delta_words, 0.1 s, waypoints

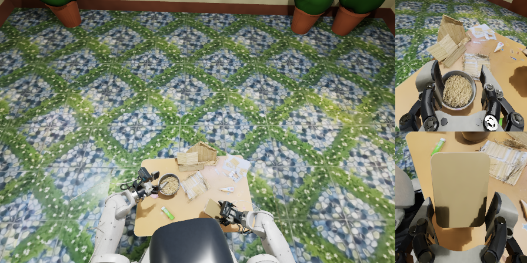R 115 1176 191, -84 45 30, 39 12 91, 84. L -156 1081 333, 77 23 60, 63 -13 -76, 61. Camera 1275, 2 87 49, 100 -2 0

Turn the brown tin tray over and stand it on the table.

R left 5 up 9 away 3 tipaway 1 ccw 2 tipleft 4 close 5 L right 9 down 3 near 17 tipaway 1 cw 4 tipright 2 close 9
